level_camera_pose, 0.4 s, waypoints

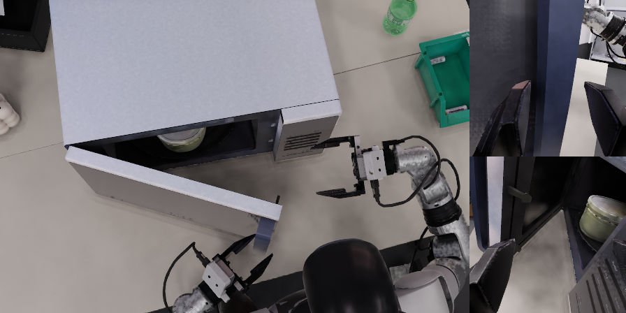R 155 1076 297, -98 15 -9, -13 -29 95, 78. L 45 1121 161, 75 -4 65, 65 -8 -75, 43. Camera 1270, 0 96 29, 100 0 0
R539769324402515491487471595078 L511780290575496565565492425043

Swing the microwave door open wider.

R538768324402515490486470594077 L511780290576496565565491424044
